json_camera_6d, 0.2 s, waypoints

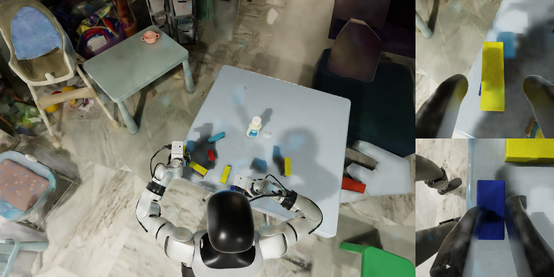R 137 227 987, -49 24 84, 35 -82 44, 25. L -121 70 1011, 2 -29 96, 100 3 -1, 47. Camera 1019, 0 -47 -88
{"right": {"position": [0.137, 0.227, 0.987], "rotation": [-0.798, -0.512, -0.319, 0.351, -0.824, 0.445], "gripper": 0.025}, "left": {"position": [-0.121, 0.070, 1.011], "rotation": [0.027, -0.958, -0.287, 0.999, 0.032, -0.014], "gripper": 0.047}}

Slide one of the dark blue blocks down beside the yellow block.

{"right": {"position": [0.140, 0.223, 0.988], "rotation": [-0.793, -0.519, -0.319, 0.364, -0.823, 0.436], "gripper": 0.000}, "left": {"position": [-0.121, 0.070, 1.011], "rotation": [0.028, -0.957, -0.288, 0.999, 0.033, -0.013], "gripper": 0.048}}
